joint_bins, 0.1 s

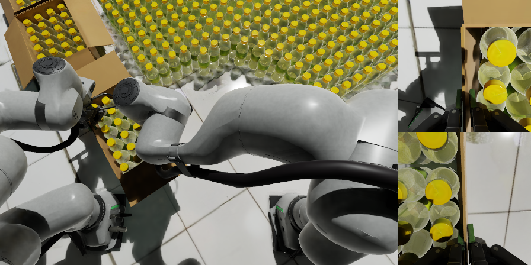R joints 41 16 21 -117 -13 130 38, 301 116 173, 7 -5 -100, 56 -83 8, 9. L joints 25 -30 -32 -163 -6 127 -33, 307 397 174, -14 20 -97, 57 -79 -24, 14. Camera 59 -45 929, 28 4 -96, 1 -100 -4

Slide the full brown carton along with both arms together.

129 131 127 131 127 128 129 1 130 130 129 128 130 130 128 0
